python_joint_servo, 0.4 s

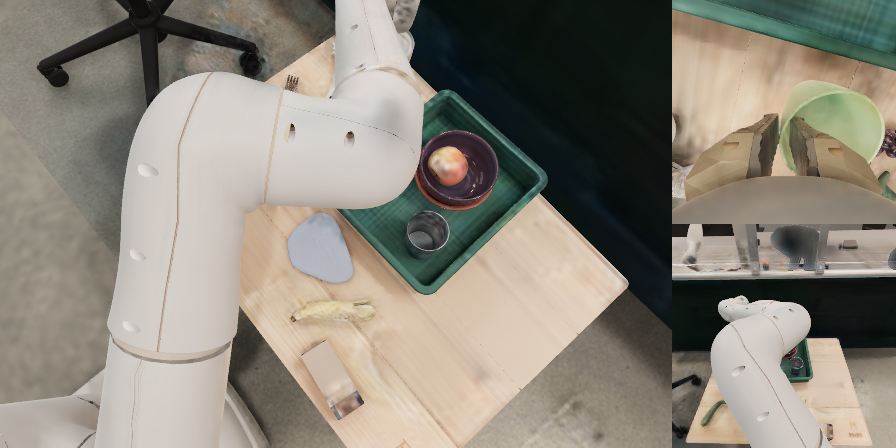R joints 37 59 9 53 -5 75 -59, 692 179 111, -11 -3 -99, -96 -26 11, 8. Camera 332 -173 934, 20 24 -95, 75 -66 -1
arm.servo_j([0.641, 1.038, 0.162, 0.920, -0.094, 1.313, -1.030])
arm.gripper.move(0.008)

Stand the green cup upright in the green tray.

arm.servo_j([0.607, 0.927, 0.169, 0.989, -0.090, 1.355, -1.052])
arm.gripper.move(0.000)
